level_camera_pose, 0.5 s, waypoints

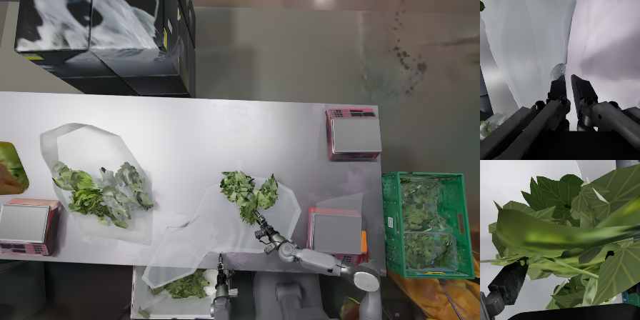R 79 1373 -140, -55 57 62, -18 -80 57, 88. L -123 1437 -393, -9 67 74, 8 74 -67, 10. Camera 1458, 0 99 13, 100 0 0
R520843215445557562482420557088 L469859152491567574508574433010

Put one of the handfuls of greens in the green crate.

R519844215445557562482420557082 L469859152492567574507574433000
